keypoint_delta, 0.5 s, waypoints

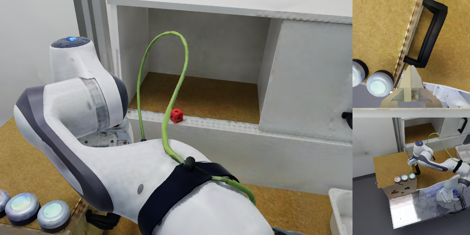R -198 519 524, -5 100 6, 99 4 14, 0. Camera 816, 1 56 83, 100 -1 0

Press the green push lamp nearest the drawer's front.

R428484444512501484512500484
